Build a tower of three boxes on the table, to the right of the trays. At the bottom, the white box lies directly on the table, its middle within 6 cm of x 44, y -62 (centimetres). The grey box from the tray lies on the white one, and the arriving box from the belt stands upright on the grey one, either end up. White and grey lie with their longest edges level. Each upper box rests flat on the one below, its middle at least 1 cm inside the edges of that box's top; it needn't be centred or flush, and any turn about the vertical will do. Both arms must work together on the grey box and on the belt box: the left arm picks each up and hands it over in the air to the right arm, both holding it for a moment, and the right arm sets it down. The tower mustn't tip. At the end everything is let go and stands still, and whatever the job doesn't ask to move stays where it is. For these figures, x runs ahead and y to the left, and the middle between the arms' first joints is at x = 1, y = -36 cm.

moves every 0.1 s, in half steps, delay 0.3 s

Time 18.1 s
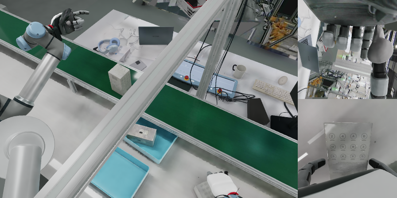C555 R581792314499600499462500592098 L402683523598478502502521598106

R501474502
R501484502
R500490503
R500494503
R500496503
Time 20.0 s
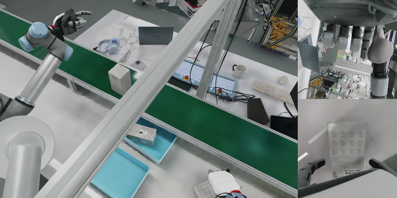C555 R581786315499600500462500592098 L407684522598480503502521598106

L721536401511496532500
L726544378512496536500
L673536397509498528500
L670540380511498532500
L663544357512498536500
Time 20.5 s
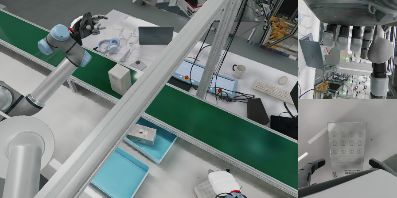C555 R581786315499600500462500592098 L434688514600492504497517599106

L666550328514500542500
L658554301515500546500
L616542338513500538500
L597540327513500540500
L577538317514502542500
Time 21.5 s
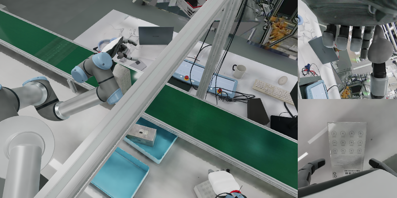C555 R581786315499600500462500592099 L476701467595532507493501600106

L457510332520508550500
L446504355519508546500
L440500377518508541500
L440498400516508535500
L444496422514508529500
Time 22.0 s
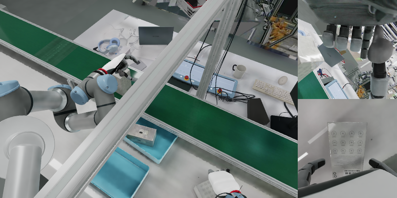C555 R581786315499600500462500592099 L476705437583556508497489599106

L453496440511506524500
L464496459508504517500
L478498474506502511500
L486498485502502506500
L494498492
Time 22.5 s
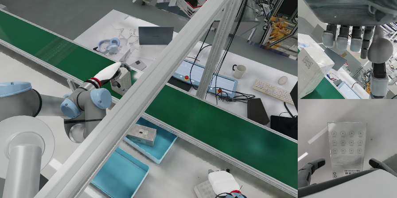C555 R581786315499600500462500592099 L468704422572569510504481598106

L498498497
hold
hold
L502512499500498503500
L504552499497490512500
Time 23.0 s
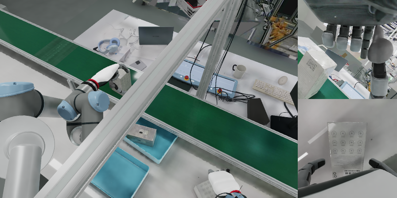C555 R581786315499600500462500592099 L465704420569571511505480598106

L508608494495482526500
L514670482494474542500
L518722464500472557500
L523758438510476570500
L520708443512484559500
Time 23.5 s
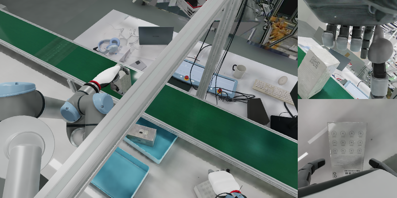C555 R581786315499600500462500592099 L466710420566574512503482598106

L526718418521496564500
L535722391529510566500
L530676407524512552500
L537688382527524552500
L539686368527532550500
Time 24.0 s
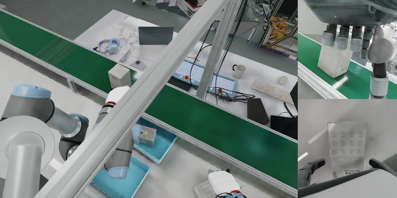C555 R581786315499600500462500592099 L469742412538590521497479598106

L537680360526536545500
L530652377520534537500
L520608410514526525500
L512568443508518514500
L506536468503510508500
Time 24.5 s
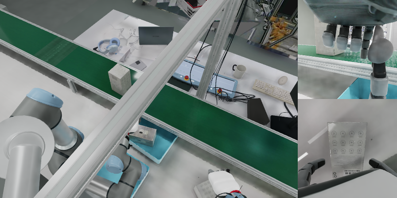C555 R581786315499600500462500592099 L474770395515594531516467593106

L502518483502506503500
L501510492
L501506494
L500504497
hold
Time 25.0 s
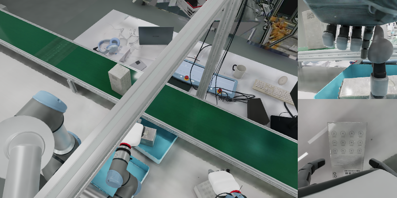C555 R581786315499600500462500592099 L476781386511593534527464590106

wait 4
L506504511
L510510520
L516516528
L521520534
L519516528
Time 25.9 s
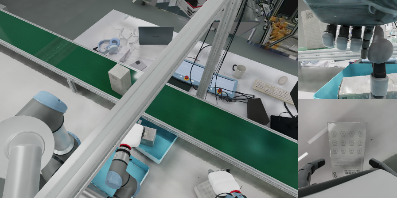C555 R581786315499600500462500592099 L476782386511593534528464589106

L514518522
L509522516
L506524511
L504524509
L503524508
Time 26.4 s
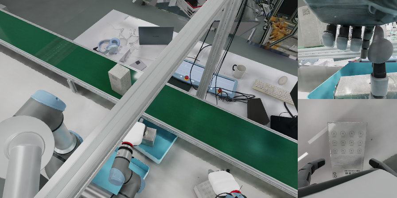C555 R581786315499600500462500592099 L478784390511593534528464589106

L503524508
L502526506
L502530506
L503524508
L503518510
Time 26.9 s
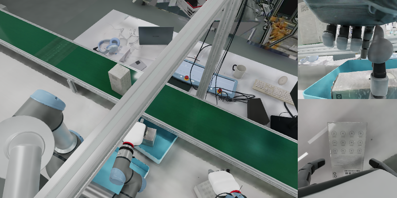C555 R581786315499600500462500592099 L479788391511593534528464589106

L504512512
L504506515
L502510513496498501500
L503514510492498503500
L502516509488500504500
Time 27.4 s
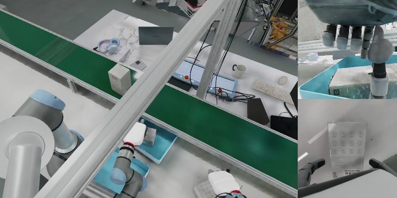C555 R581786315499600500462500592099 L480791393511593534528464589106

L502516506488500504500
L504516505487500502500
L504514505487500502500
L504514505490500503500
L502512503490500503500
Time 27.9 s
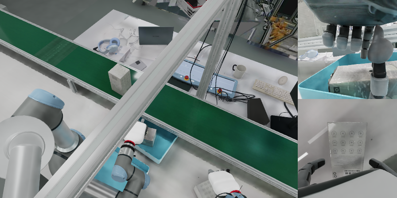C555 R581786315499600500462500592099 L480793394509595531528468591106

L502512503490500503500
L504510502491500502500
L504508502493500500500
L504506502493500500500
L502506503493500500500
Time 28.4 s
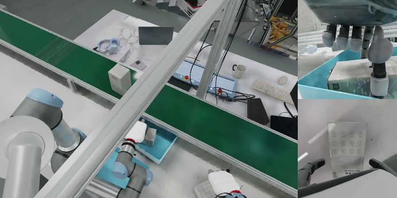C555 R581786315499600500462500592099 L480795394507596525528474592106

L501506502494500502500
L501506502494500502500
L501506502494500502500
L504506502494500502500
L504506502493500500500
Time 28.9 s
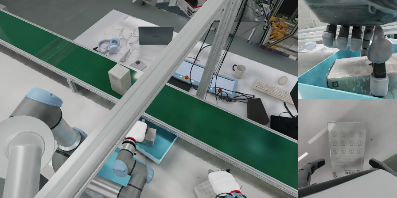C555 R581786315499600500462500592099 L480797395506597522529477593106

L504506502493498500500
L502506503493498500500
L502506503
L501504502
hold
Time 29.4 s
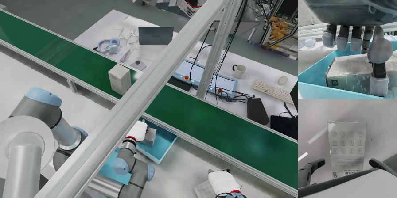C555 R581786315499600500462500592099 L480798395505598519529481594106

hold
hold
hold
hold
L503500500500500500460
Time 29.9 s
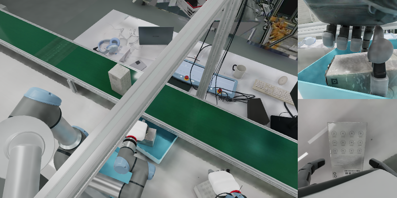C555 R581786315499600500462500592099 L480799395505598517529482594106

L503500500500500500460
L501500502500500500460
L500500500500500500460
L500500500500500500460
L500500500500500500460
L500492500
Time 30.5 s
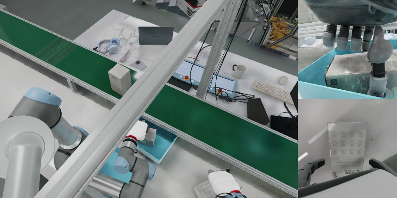C555 R581786315499600500462500592099 L480799395505598517528483594084

L500484500
L500474497500512500490
L501464492500522500490
L503458488500532500490
L504456485500538500490
L504466485500530500490
L504464485500532500490
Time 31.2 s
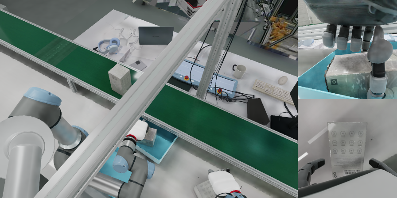C555 R581786315499600500462500592099 L481796395506599516532483593084

L504464485500532500490
L504470485500528500490
L502466489500520500490
L501462492500514500490
L500458493500508500490
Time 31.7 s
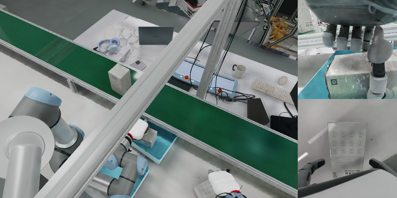C555 R581786315499600500462500592099 L481790393508599515547483586084

L499454496
L499452498
L500456500
L500456500
L500454500499500498490
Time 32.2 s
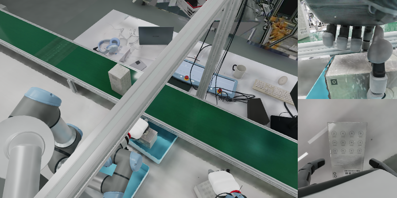C555 R581786315499600500462500592100 L481785392509599514554483583084

L500452500
L500450500498500497490
L500452500
L499452498492500489490
L499452498486502481490
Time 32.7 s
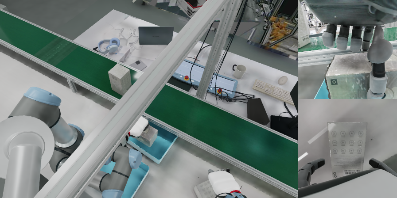C555 R581786315499600500462500592100 L482778392509599514554483583084

L499456498478502471490
L498460501472504463490
L498464501469504458490
L498464501468504457490
L499464498466506455490
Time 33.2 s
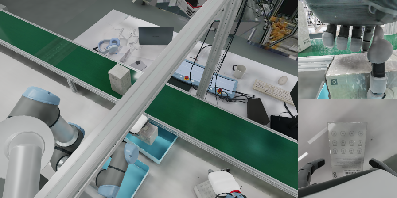C555 R581786315499600500462500592100 L482771392516598509553484583084

L499464498466506455490
L499472498474504465490
L499480498482502476490
L499488498489502486490
L500494500495500494490
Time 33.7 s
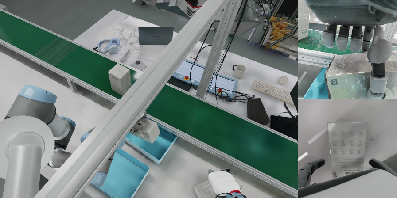C555 R581786315499600500462500592100 L482766392538592492552486585084

hold
hold
hold
hold
hold
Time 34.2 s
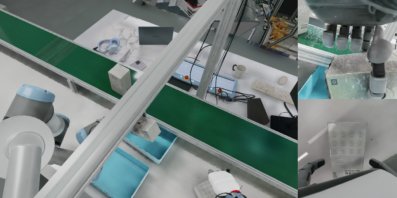C555 R581786315499600500462500592100 L482764392545588486551487585084

L516494491495502494490
L554480469482502473490
L609452435464502445490
L662412403442504416490
L696366375422508393490
L661382394435508411490
L657348387428512404490
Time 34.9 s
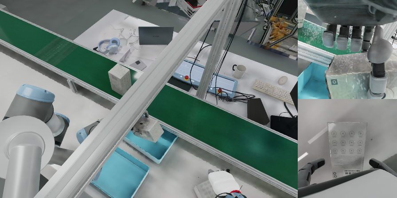C555 R581786315499600500462500592100 L487762389554582480550488586084

L637330389427516407490
L621322394427518410490
L592344413439516426490
L559386438456512448490
L534430462473508468490
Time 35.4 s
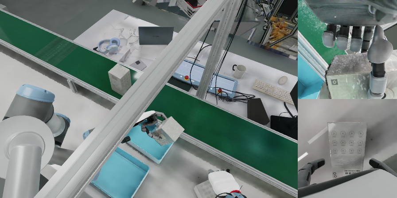C555 R581786315499600500462500592100 L512742372582535455549495587084

L518462477485504484490
L509482488492502493490
L504492492
L504496495
L502500496
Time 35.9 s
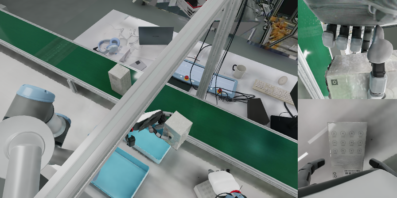C555 R581786315499600500462500592100 L521726364585502447553500585084

hold
hold
hold
hold
hold
